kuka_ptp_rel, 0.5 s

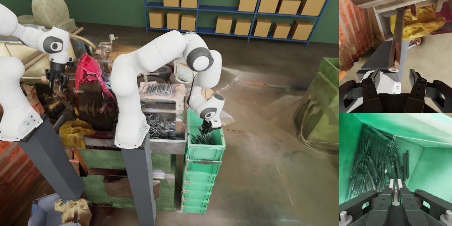R joints -79 60 6 -118 -17 169 57, 180 -742 128, 0 14 -99, -35 93 13, 5. L joints 9 -39 -56 -166 -30 111 -50, 166 173 480, -31 27 -91, -20 -96 -21, 50. Camera -751 -565 1117, 75 5 -65, 7 -100 1

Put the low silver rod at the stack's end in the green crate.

R: PTP_REL {A1 -0.05, A2 -0.28, A3 0.03, A4 -0.18, A5 0.01, A6 -0.17, A7 0.00}
R: GRIP(19.9)
